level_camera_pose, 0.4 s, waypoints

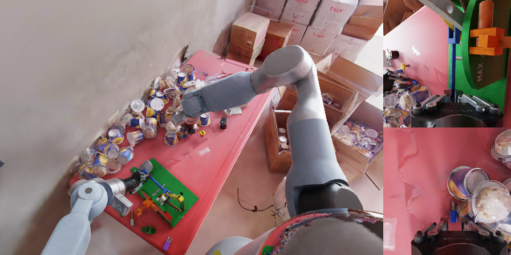R -31 882 620, -13 97 19, -55 -24 80, 21. L -167 820 372, 41 71 57, -48 70 -53, 7. Camera 906, 0 80 60, 100 0 0
R492721405487597519445476580021 L458705343541571557452570447007

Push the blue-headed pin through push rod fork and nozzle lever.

R492722406487597519445477580021 L458705343541571557452570447000
